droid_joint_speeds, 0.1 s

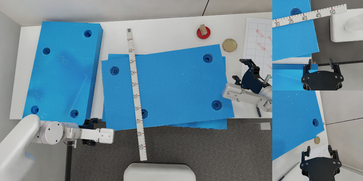R joints 69 51 -82 -68 10 8 25, 668 -299 190, 74 24 -63, 67 -15 72, 63. L joints -91 53 106 -84 -27 22 -66, 445 235 164, -1 -27 -96, -100 4 0, 62. Camera 460 4 894, 19 11 -98, 0 -99 -11

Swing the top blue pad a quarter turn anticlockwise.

[-0.02, -0.02, -0.02, 0.03, 0.01, -0.01, -0.02, 0.12, 0.00, 0.00, 0.00, 0.00, 0.00, 0.00, 0.00, 0.12]
